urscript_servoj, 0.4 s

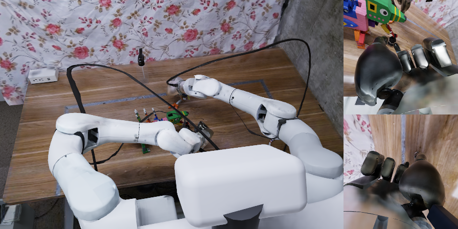R joints 5 -23 -79 -61 -64 12 22, 725 -53 48, 28 -31 -91, -75 -67 -1, 27, tips 1 -153 238, 2 -190 239, 9 -149 145, 31 -152 139, 49 -153 126. L joints -19 30 106 -122 86 -27 -51, 471 -41 111, 85 33 -41, 17 -91 -38, 20, tips -31 156 224, -30 186 222, -17 158 128, 3 162 122, 21 171 111. Camera -174 120 1060, 61 -9 -78, -15 -99 0
servoj([0.0936, -0.3995, -1.3799, -1.0582, -1.1212, 0.2126, 0.3894]) # right
rq_move(183) # right
set_thumb([0.001, -0.153, 0.238]) # right
set_index([0.002, -0.190, 0.239]) # right
set_middle([0.009, -0.149, 0.145]) # right
set_ring([0.031, -0.152, 0.139]) # right
set_little([0.049, -0.153, 0.126]) # right
servoj([-0.3399, 0.5320, 1.8570, -2.1305, 1.4957, -0.4683, -0.8889]) # left
rq_move(201) # left
set_thumb([-0.031, 0.156, 0.224]) # left
set_index([-0.030, 0.186, 0.222]) # left
set_middle([-0.017, 0.158, 0.128]) # left
set_ring([0.003, 0.162, 0.122]) # left
set_little([0.021, 0.171, 0.111]) # left

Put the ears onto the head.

servoj([0.0779, -0.3708, -1.3983, -0.9775, -1.1384, 0.2081, 0.3264]) # right
rq_move(188) # right
set_index([0.002, -0.190, 0.240]) # right
rq_move(196) # left
